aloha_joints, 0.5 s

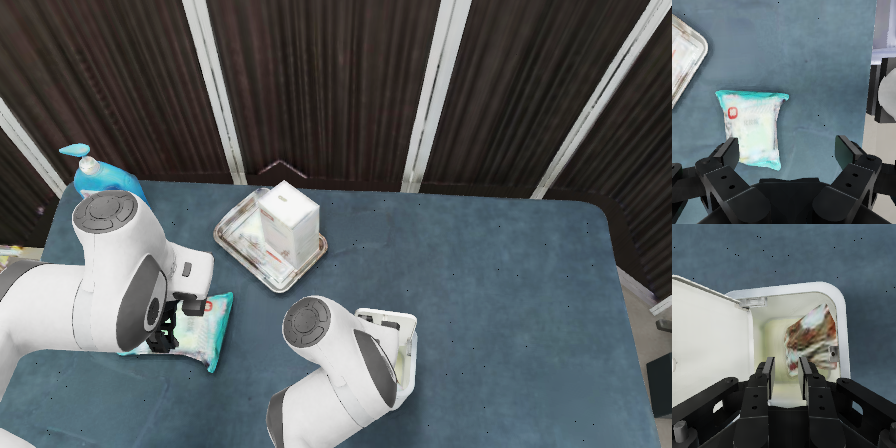R joints -13 -30 56 -158 8 133 86, 311 -71 186, 12 -31 -94, -98 12 -17, 23. L joints 0 -40 1 -154 1 112 45, 325 258 312, -3 0 -100, -100 -1 3, 85. Camera 57 -13 1129, 49 2 -87, 6 -100 1
[0.003, -0.702, 0.018, -2.681, 0.016, 1.947, 0.793, 1.00, -0.226, -0.525, 0.972, -2.753, 0.135, 2.330, 1.495, 0.27]

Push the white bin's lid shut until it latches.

[0.003, -0.702, 0.018, -2.681, 0.016, 1.947, 0.793, 1.00, -0.058, -0.649, 0.512, -2.690, 0.319, 2.083, 1.073, 0.70]
